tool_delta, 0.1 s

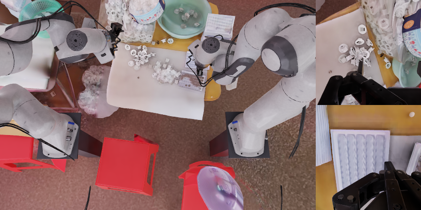R 213 1226 562, 2 99 16, -13 16 -98, 0. L -182 1013 604, 26 82 50, 39 -57 73, 86. Camera 1251, 0 96 28, 100 0 0

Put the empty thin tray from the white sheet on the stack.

R502503501498502499499
